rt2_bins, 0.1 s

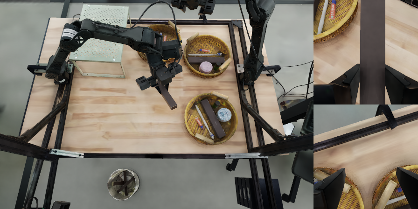R 281 -178 169, 32 -13 -94, -30 -95 3, 63. L -112 -38 134, -48 -25 -84, -48 88 2, 27. Camera -438 -11 854, 34 0 -94, 0 -100 0

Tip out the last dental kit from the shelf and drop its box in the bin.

0 128 128 128 128 128 128 56 128 128 125 128 128 128 184
